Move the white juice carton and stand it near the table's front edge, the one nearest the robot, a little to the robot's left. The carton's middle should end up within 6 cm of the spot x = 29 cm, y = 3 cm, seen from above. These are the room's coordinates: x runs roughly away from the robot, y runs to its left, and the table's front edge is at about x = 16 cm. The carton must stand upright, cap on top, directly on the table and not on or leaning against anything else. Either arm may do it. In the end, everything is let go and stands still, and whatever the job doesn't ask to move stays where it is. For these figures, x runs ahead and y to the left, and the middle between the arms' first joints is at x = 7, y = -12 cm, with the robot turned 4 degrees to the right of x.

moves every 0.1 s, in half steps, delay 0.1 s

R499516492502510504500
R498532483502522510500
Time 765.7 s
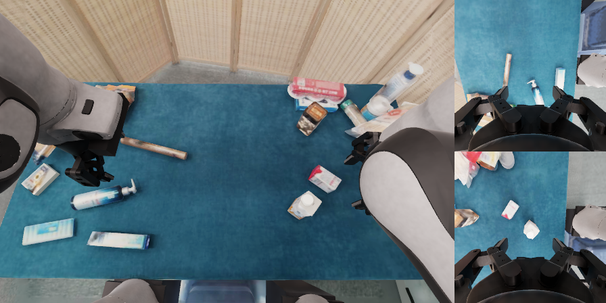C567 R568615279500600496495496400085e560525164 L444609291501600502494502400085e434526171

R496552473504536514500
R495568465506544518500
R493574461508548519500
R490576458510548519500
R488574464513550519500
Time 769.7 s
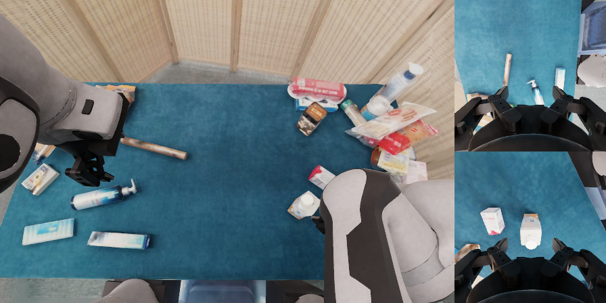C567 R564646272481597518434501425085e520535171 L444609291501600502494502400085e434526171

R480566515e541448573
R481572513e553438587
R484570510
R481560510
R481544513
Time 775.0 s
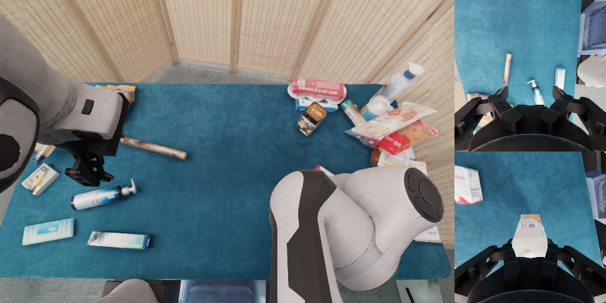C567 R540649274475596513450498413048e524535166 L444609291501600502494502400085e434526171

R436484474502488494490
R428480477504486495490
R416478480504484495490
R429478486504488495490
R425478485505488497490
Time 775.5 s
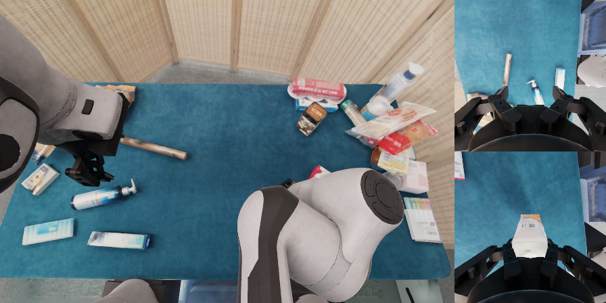C567 R526650270475596508462498407048e526538159 L444609291501600502494502400085e434526171

R420478484505486497490
R412478482505484497490
R429478486504490498490
R425480485504488498490
R422482482503488497490
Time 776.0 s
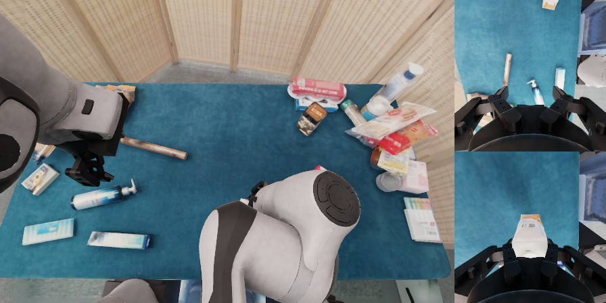C567 R513649267474596506472499404048e528539156 L444609291501600502494502400085e434526171

R410484480503484497490
R426484483501488498490
R422484482500488500490
R417486481500486500490
R406488479499484502490
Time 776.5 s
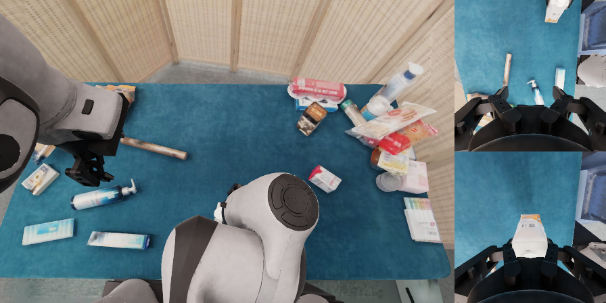C567 R498648265475597505484501401048e528540154 L444609291501600502494502400085e434526171

R422490482499488502490
R417492481497488500490
R416492483497488500490
R407494483498484499490
R425492490500490500490
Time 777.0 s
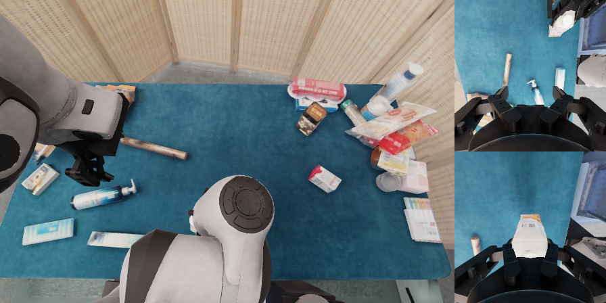C567 R484648261474597501496500400048e527539156 L444609291501600502494502400085e434526171

R427504494500490500490
R429514496500488500490
R427522494500488500490
R434520495500488500490
R453524500499490502490
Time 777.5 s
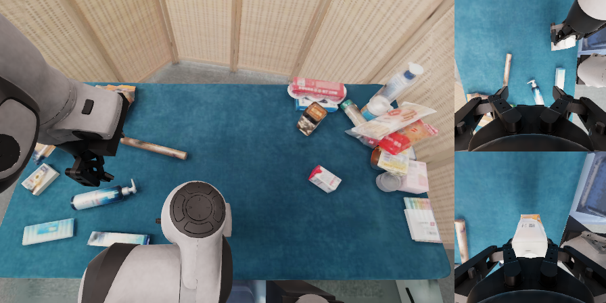C567 R470652258475597499506501400048e524539160 L444609291501600502494502400085e434526171

R472526506499494502490
R488528508
R494526508
R495522506
R495518503
